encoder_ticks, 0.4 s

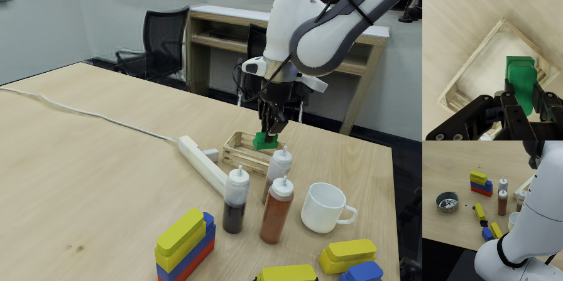R joints -5 26 8 -119 -5 145 -46, 585 23 108, -1 0 -100, -77 64 0, 23. Camera 353 608 494, 49 -67 -56, -79 -61 5
1986,2342,2136,693,1993,3696,1528,23

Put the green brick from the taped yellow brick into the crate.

1994,2420,2124,706,1980,3762,1535,0
